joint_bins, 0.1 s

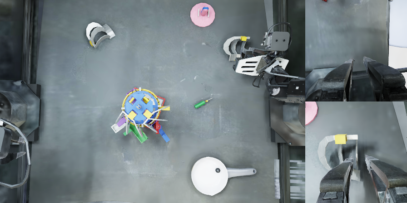R joints -20 -2 71 84 -41 -21, 207 -304 27, 72 8 -69, 3 -100 -8, 20. L joints -24 -51 42 -1 72 -29, -82 298 244, -20 -39 -90, -97 -3 23, 14. Camera -4 6 721, 6 0 -100, 0 -100 0

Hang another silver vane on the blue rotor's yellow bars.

126 131 128 122 128 133 85 128 128 128 128 128 128 61
